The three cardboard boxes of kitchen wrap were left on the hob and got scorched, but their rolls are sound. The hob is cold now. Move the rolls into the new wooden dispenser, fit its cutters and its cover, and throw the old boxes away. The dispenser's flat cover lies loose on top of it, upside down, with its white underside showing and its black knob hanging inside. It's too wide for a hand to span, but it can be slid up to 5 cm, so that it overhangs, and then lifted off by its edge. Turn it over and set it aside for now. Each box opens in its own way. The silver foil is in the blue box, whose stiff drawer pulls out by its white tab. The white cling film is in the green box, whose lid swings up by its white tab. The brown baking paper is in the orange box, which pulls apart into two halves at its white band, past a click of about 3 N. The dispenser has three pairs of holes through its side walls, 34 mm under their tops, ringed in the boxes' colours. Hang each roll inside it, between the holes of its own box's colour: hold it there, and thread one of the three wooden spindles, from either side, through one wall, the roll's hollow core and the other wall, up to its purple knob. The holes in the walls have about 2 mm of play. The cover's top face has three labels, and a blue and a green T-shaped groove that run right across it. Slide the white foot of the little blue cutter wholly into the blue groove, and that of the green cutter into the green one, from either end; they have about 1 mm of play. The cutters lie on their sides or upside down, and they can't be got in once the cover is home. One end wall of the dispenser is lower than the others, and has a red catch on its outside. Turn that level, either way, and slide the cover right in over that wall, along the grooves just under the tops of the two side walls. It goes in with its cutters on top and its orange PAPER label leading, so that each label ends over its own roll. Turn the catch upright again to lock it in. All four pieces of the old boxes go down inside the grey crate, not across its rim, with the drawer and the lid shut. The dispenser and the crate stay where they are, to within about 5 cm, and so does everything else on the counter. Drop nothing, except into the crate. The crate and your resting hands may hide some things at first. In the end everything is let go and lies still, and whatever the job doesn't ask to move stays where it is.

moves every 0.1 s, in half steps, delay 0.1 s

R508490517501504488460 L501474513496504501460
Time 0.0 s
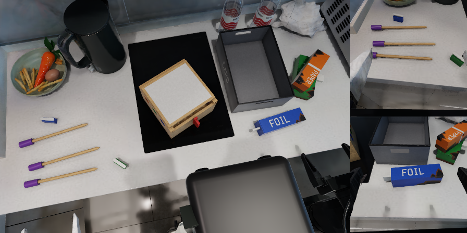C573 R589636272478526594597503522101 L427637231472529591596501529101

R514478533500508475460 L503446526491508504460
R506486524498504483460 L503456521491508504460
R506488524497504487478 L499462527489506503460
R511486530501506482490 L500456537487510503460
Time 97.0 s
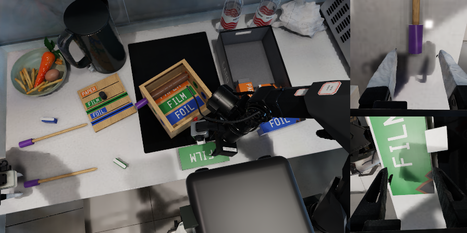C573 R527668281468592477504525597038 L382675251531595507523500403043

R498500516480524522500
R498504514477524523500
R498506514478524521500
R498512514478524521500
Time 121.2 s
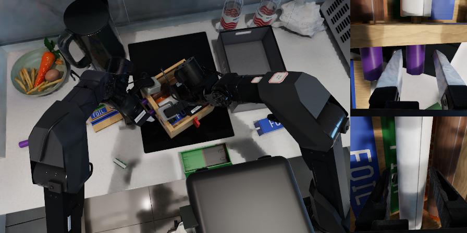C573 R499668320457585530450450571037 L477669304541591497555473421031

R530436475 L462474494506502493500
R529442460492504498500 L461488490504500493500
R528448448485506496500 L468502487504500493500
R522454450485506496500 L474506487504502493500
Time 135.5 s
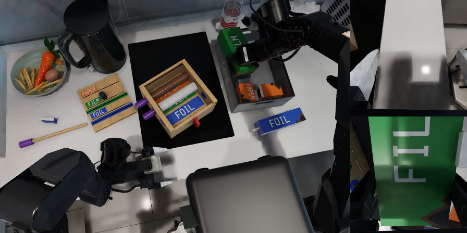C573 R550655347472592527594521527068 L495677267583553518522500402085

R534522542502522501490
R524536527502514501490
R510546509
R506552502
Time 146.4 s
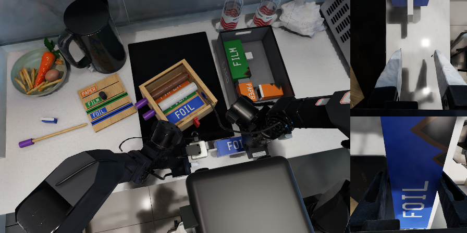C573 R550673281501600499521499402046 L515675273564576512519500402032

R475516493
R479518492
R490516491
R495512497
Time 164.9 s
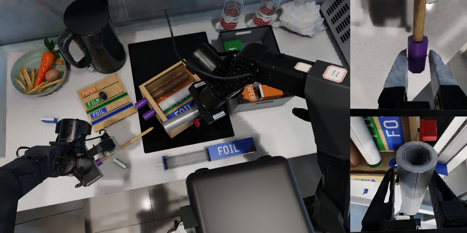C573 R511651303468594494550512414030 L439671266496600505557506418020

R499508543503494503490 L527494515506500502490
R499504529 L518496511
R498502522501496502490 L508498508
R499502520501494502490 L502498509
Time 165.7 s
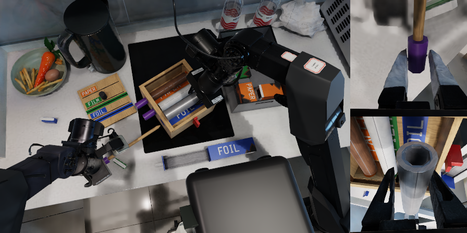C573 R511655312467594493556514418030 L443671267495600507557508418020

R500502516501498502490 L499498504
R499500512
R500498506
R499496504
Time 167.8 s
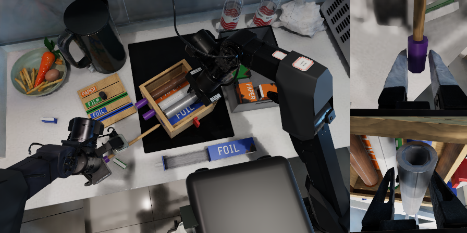C573 R511662315468594490557511418030 L443670268495600507557509418020

R502526501
R500528500495500497490
R501520498
R502518499
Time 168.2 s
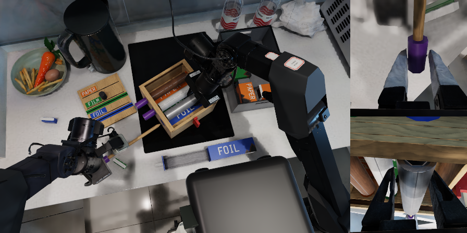C573 R511666315469594488557508418030 L443670268495600507557509418020

R502516501499500498490
R502516501
R502518501497498497490
R502520501
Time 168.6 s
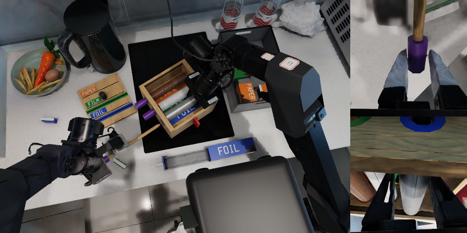C573 R511668315470594487557507418030 L443670268495600507557509418020

R502518501
R500508500
hold
hold
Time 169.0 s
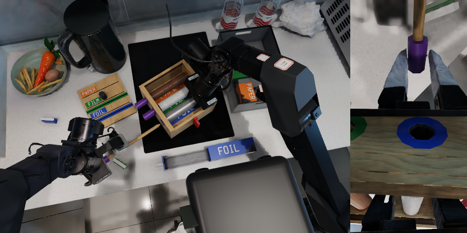C573 R511670315471595486557506418030 L443670268495600507557509418020

hold
L505500503
L508500508
L511500511
L509502506
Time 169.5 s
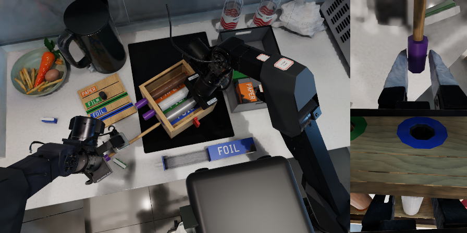C573 R511670315471595486558506418030 L444670269495600508557509419020

L509502505
L511502505
L515502506
L509502505
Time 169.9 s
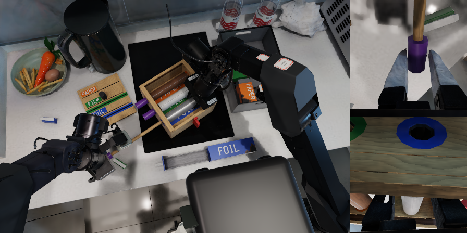C573 R511670315471595486558506418030 L446670270495600508557509419020

L509500505
L511500507
L514500508
L511500507
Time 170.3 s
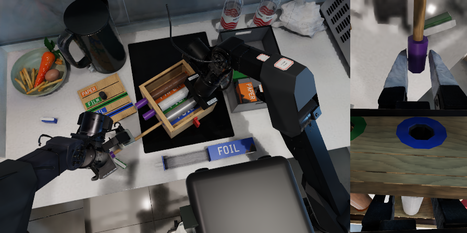C573 R511670315471595486558506418030 L448670271495600507557509418020

L511500507
L512500507
L514500508
L511500507
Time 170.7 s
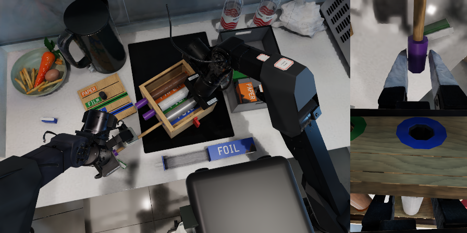C573 R511670315471595486558506418030 L450670273495600507557509418020

L505500503
hold
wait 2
L519500513
L537500524
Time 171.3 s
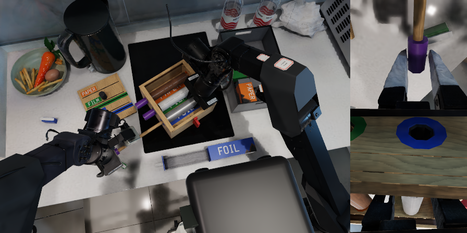C573 R511670315471595486558506418030 L451670273495600507557509419020

L549502534
L551504534
L551504534
L553504535
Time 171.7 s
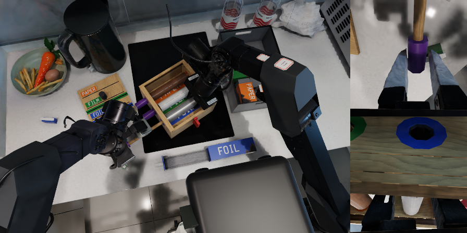C573 R511670315471595486558506418030 L460670280495600508558509419020

L552504537
L553504535
L551504534
L549504534
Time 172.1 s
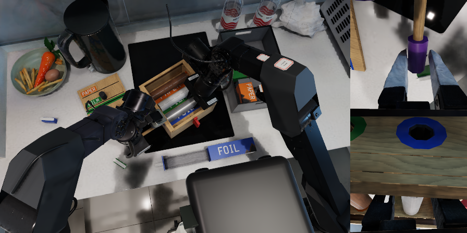C573 R511670315471595486558506418030 L470670287495600507558509419020

L532504521
L523504514
L520504511
L525502515
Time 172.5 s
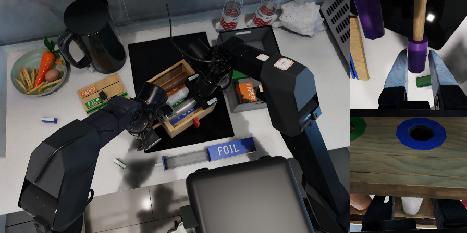C573 R511670315471595486558506418030 L476670291495600507557509419019

L525504515
L521502514
L518502511
L516502510
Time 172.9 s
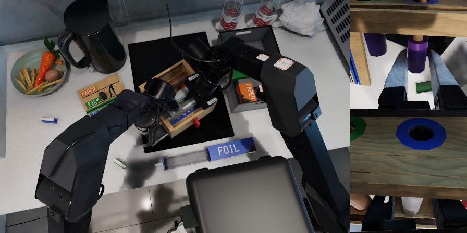C573 R511670315471595486558506418030 L480670294495600507557509419019

L511502505
L514502508
L512502507
L514502508
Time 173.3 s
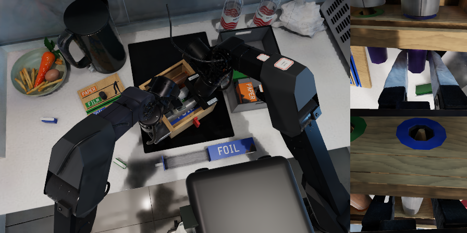C573 R511670315471595486558506418030 L482670295495600508557509419019

L513502506
L507502504
hold
hold
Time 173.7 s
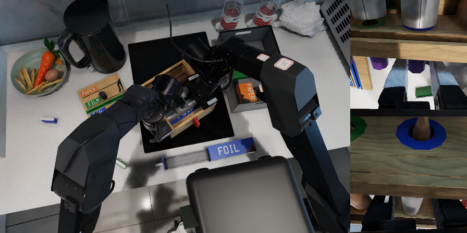C573 R511670315471595486558506418030 L483670296495600507557509418019

hold
R499500502498500499514 L502500501500502500514
R499500502498500499508 L502500501500502500513
R497502503500502500505 L501500498500500500510
R500504500
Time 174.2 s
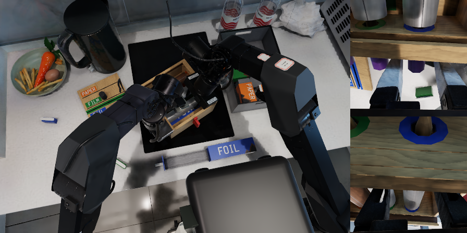C573 R510669315470594486558506418038 L483670296495600508557509418031

R507480504505500503500 L496480491498502499500
R514456508509500506500 L492458485501502498500
R523438506514494508500 L492460477503506488500
R526434503516488509500 L493470473507510481500
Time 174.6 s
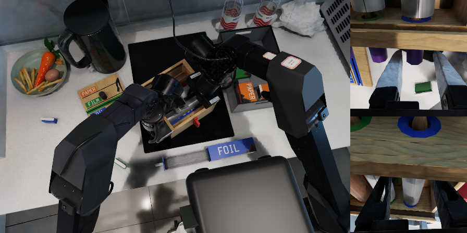C573 R512663316467594490559513420037 L483666294498600508555508417031

R529456483512476503500 L489486464508512479500
R528478472509468498500 L487494463508512479500
R526492465507464498535 L486496459507512475500
R526494464505464497535 L487498457507514473500
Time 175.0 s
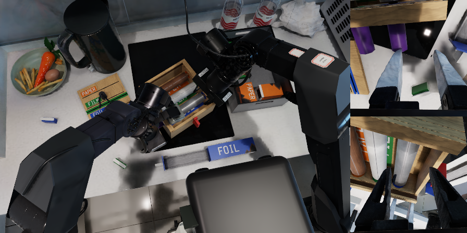C573 R518657312467594491574520436050 L483665287515598512547503412031

R526492464505464497522 L483504454510514472500
R526490465506464500505 L485510455510514472500
R525496467506464500500 L482518450508516471500
R525498469508464500500 L484524450508516471500
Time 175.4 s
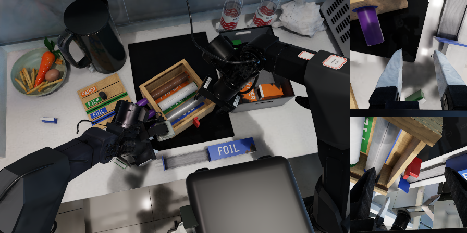C573 R523656305470594487589522459072 L482667279538591515535500406031

R524500473508464500500 L484530450508514471500
R523500475508464500500 L485534448508514471500
R522504481510464503500 L484534452507514475500
R521506483510464503500 L485534455504512476500
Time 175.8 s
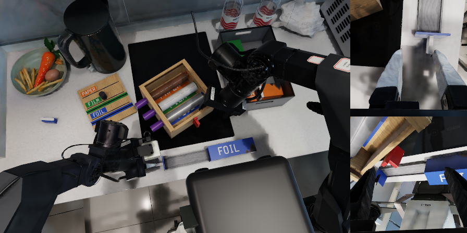C573 R527656300472595485596526487072 L481672270558580514523501403031

R522508487510466503500 L490522475501506488500
R522510489512466503500 L492516485
R521512491512466503500 L497504497
R523514492512466503500
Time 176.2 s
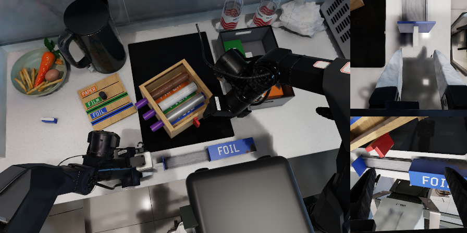C573 R530658298473595486594530515072 L480675266563577513520500402031

R522514494512466503500
R522514494512468503500
R521512491512468503500
R523514492512466501500
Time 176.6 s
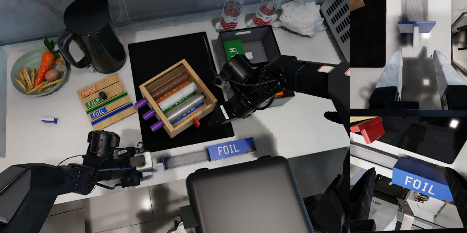C573 R534660296472595487586530541072 L480675266563577513520500402031

R523514490512466501500
R523514490512466503500
R523512490512466503500
R523512490512468503500
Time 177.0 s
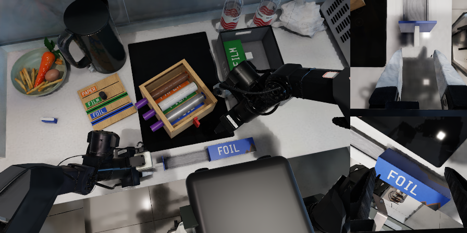C573 R538663294473596489570528565072 L480676266563577513520500402031

R522512487512466503500
R524514486512466501500
R524514486512466501500
R524514486510466501500
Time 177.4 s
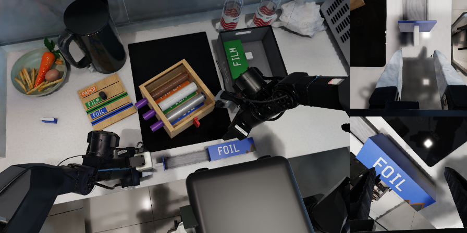C573 R542666291473596491550522584072 L480676266563577513520500402031

R524512486510468501500
R524512486512468501500
R525512484512466501500
R525512484512466501500
